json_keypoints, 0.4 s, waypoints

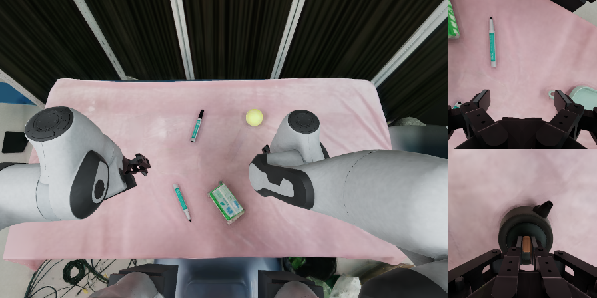R 425 -180 86, 0 0 -100, -68 -73 1, 10. L 321 254 228, 0 -1 -100, -48 88 0, 85. Camera 163 -14 881, 37 1 -93, 5 -100 1
{"right": {"points": [425.5, -179.5, 205.9, 435.2, -169.0, 85.8, 414.6, -191.0, 86.0]}, "left": {"points": [321.7, 254.9, 348.3, 296.1, 300.3, 228.2, 346.5, 208.2, 228.5]}}

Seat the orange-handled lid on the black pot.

{"right": {"points": [425.5, -177.5, 204.7, 444.0, -157.5, 84.6, 405.7, -198.4, 84.9]}, "left": {"points": [321.7, 254.9, 348.4, 296.1, 300.3, 228.3, 346.5, 208.2, 228.6]}}
